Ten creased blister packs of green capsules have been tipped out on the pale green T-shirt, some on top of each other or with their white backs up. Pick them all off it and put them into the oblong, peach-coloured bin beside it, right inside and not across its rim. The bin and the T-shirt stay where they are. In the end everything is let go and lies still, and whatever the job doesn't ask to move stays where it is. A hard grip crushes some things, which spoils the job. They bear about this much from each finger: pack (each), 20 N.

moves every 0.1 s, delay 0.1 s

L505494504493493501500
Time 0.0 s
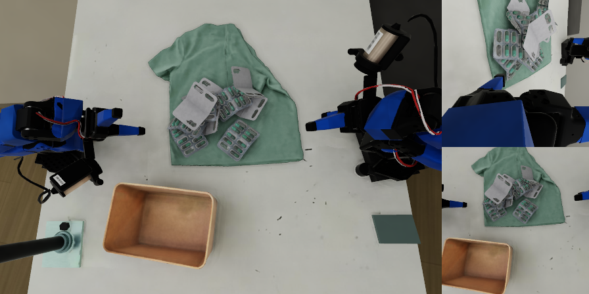C576 R538608289449582525584543532114 L461604284578562509438578507114

L511486506487487501500
L517481509476477501463
L521483511468469502464
L521486510467466503473
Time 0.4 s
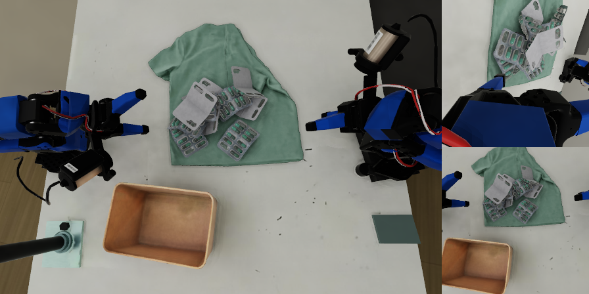C576 R538608289449582525584543532114 L464603286570571509434569471095

L521487510468465503492
L520488510469464503500
L518489509471463503500
L518490509472462503500
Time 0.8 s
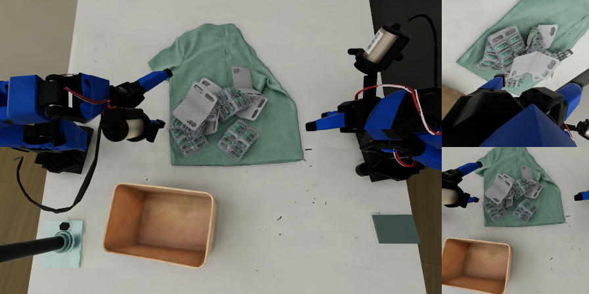C576 R538608289449582525584543532114 L472600289559580510463538415078

L519490509473461503500
L520491510475459503500
L521491510477459503500
L522493511479459503500
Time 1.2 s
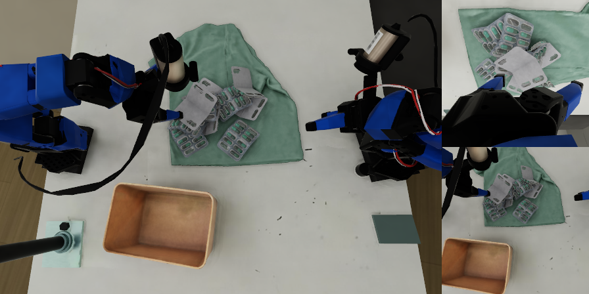C576 R538608289449582525584543532114 L479599293544589509525497403078

L523493511480458503500
L523496511484464502500
L523499511487469502500
L517500508492480500500
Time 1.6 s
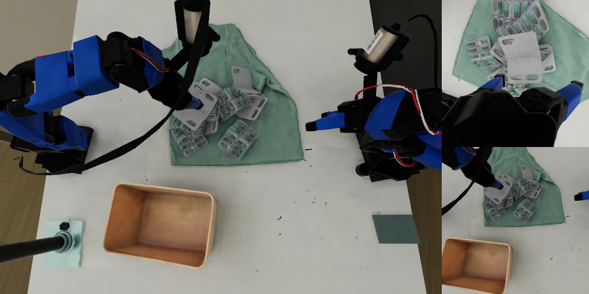C576 R538608289449582525584543532114 L484598296536593508559484421078

L511499505496488499500
L505497503499496498500
L503495501
L502495501
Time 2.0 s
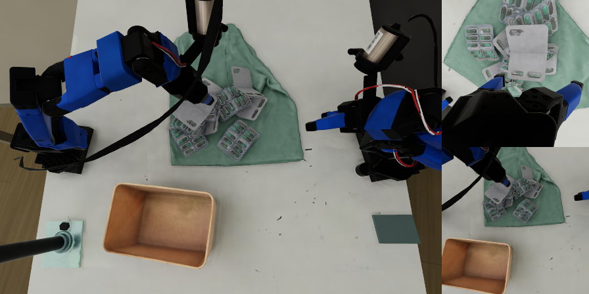C576 R538608289449582525584543532114 L487599297533594508569482430078

L502495501
L502495501
L501497501
hold
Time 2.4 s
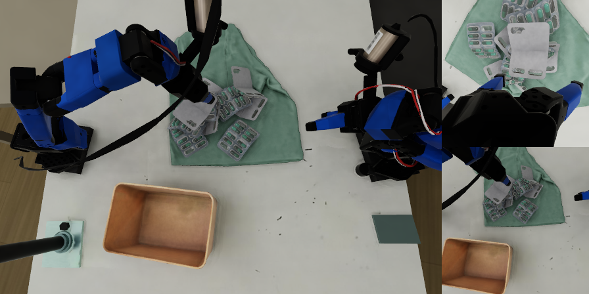C576 R538608289449582525584543532114 L488598297534594508569481430078

hold
hold
L504507500500500501500
L507515501499500502500
L508519501
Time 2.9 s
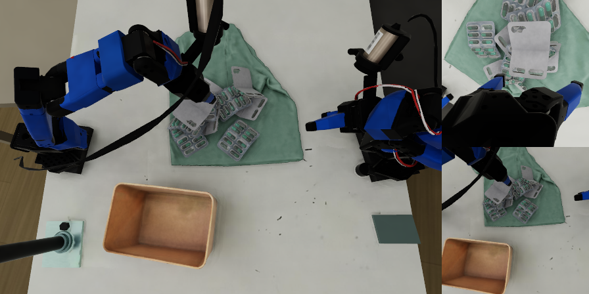C576 R538608289449582525584543532114 L488600297533594508570481431078

L508518501
L507513501
L504511500500500501500
L499509501500500503494
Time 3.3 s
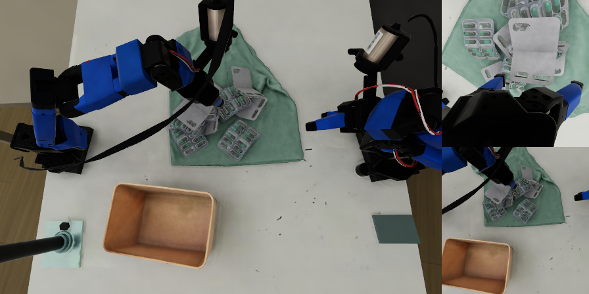C576 R538608289449582525584543532114 L491606298532595508570482431078

L497504503500500501494
L499500503501500499488
L499501501500500500488
L497505499500501502488
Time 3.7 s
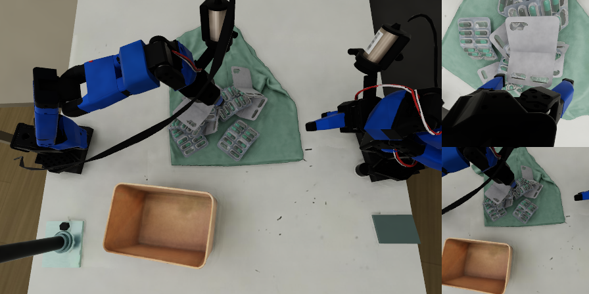C576 R538608289449582525584543532114 L491606299533594509571481432064

L497504499500501502488
L497504499500501502491
L498503499500501502495
L499503500
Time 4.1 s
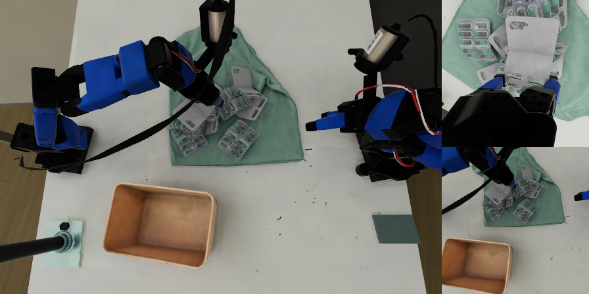C576 R538608289449582525584543532114 L491606299533594508571481432055

L499502500
hold
L498485498501500496495
L497470497502501492505
L494452484506513487500
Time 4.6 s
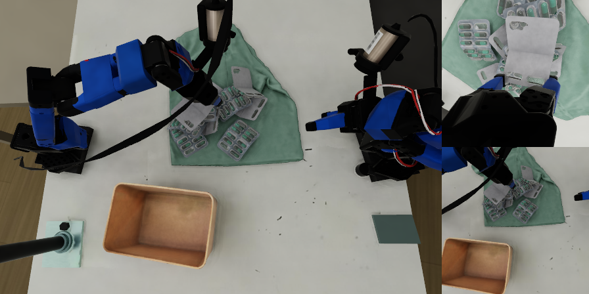C576 R538608289449582525584543532114 L490603299536593509570480432055

L491443472510524486500
L488452456514538491500
L487465449517547496500
L486478447518550498500
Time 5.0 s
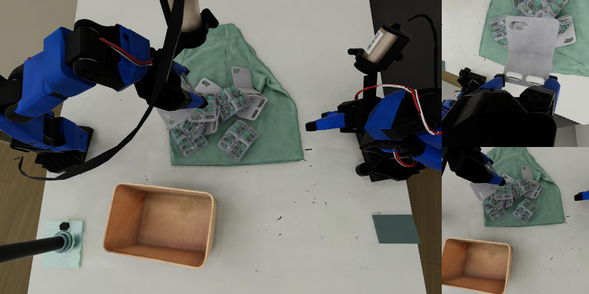C576 R538608289449582525584543532114 L486582285554584503526487404054

L487486449518549497500
L487494450518549496500
L487501450519550497500
L487506451519550496500
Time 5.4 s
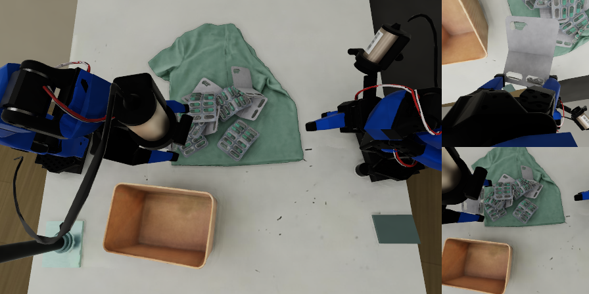C576 R538608289449582525584543532114 L482579268554584489465510407054

L489509450518550495500
L488519450519549498500
L488526449519549499500
L488544454519543503500
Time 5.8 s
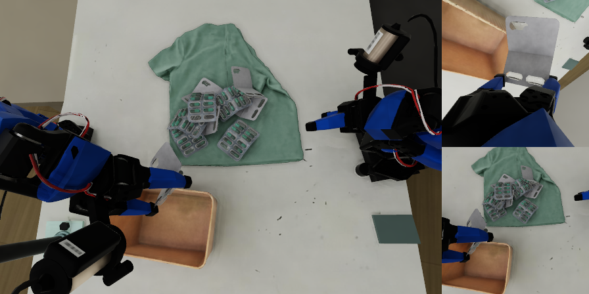C576 R538608289449582525584543532114 L477584246544586474412535467054

L489555460517538504500
L492561476511522504500
L495562489504508502500
L496550497502502502500
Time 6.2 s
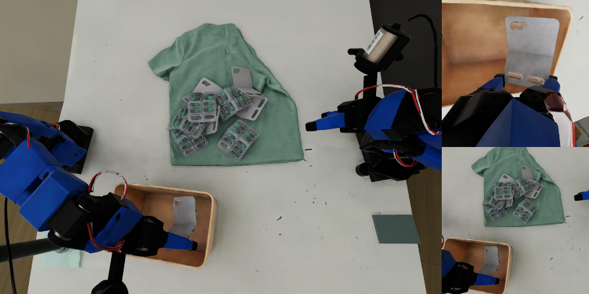C576 R538608289449582525584543532114 L476607235534590474407536502054

L495538499502501502500
L496519497500502501514
L493508498501502501508
L495501497
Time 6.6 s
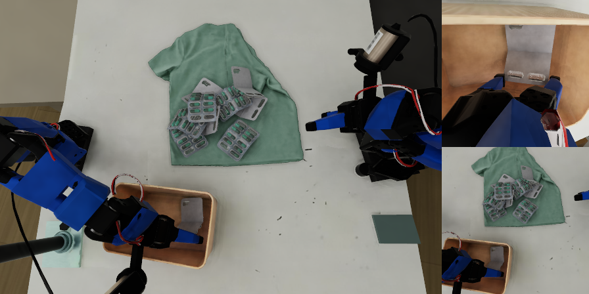C576 R538608289449582525584543532114 L474617236531592475406533503064

L497502497
L499500497
L498500497
L499499497
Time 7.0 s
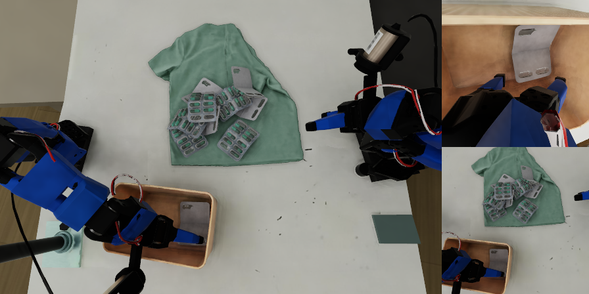C576 R538608289449582525584543532114 L474617235531592476406533504063

hold
hold
hold
L500485500
L501470501
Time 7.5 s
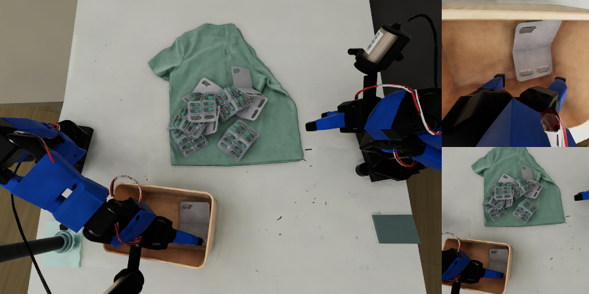C576 R538608289449582525584543532114 L473617236530592476405532505063

L504451512501498500500
L509436522501496497500
L513447543504495497507
L513464560509495499507
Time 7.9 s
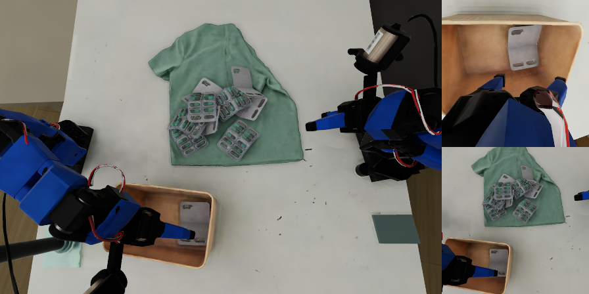C576 R538608289449582525584543532114 L473599244527595482404529506064

L511483568511495503505
L511493570510496504500
L509505571509496504500
L510509570507495501500
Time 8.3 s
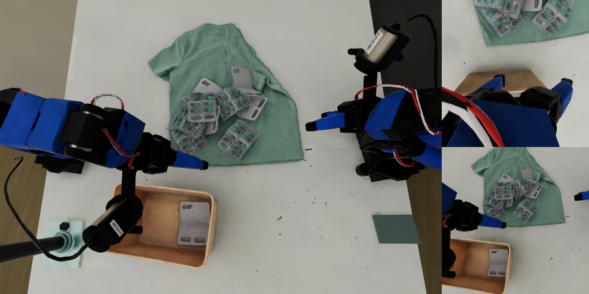C576 R538608289449582525584543532114 L477595268522597496403522507069

L507518565506494505500
L505522560504493508500
L504519544501494508500
L506512532500494505500
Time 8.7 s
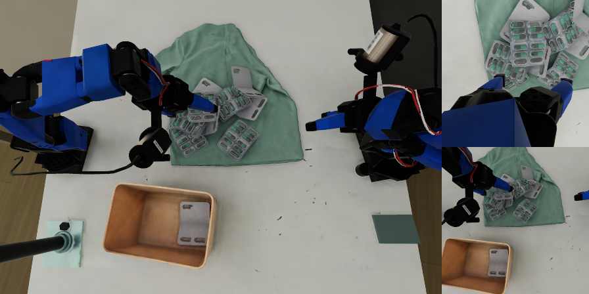C576 R538608289449582525584543532114 L479604294512599503401511500069

L504506516500497503500
L502499508
L501496504
L501497504
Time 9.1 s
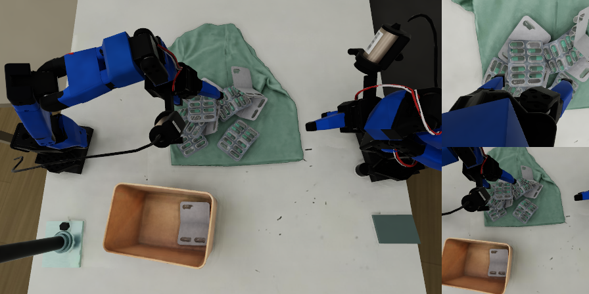C576 R538608289449582525584543532114 L480606297508600503400508498069

L501497503
L500497504
L500497503
L500498502
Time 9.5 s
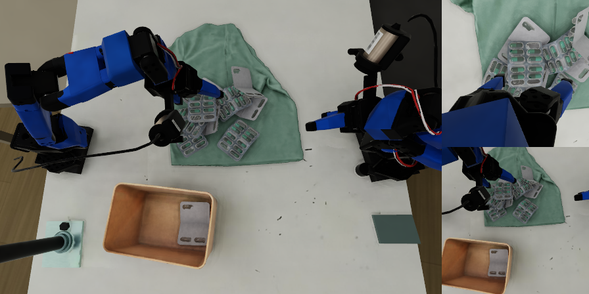C576 R538608289449582525584543532114 L480606298508600503400508498069

hold
hold
hold
L501509501499499504500
L501518501497499509500
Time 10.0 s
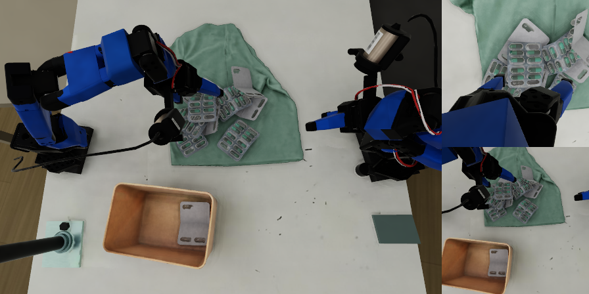C576 R538608289449582525584543532114 L480606298508600503400508498069

L500523500497499508500
L501521500499500504500
L500517500
L499515499
